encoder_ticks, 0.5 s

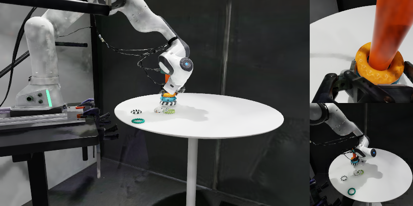R joints -3 49 -4 -96 70 115 40, 649 106 66, 8 81 -57, 100 -9 0, 86. Camera 119 -1203 345, 31 92 -23, 95 -32 0
2011,2611,2002,960,2846,3356,2499,86

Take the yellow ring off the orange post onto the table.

2012,2585,1995,948,2836,3340,2518,46
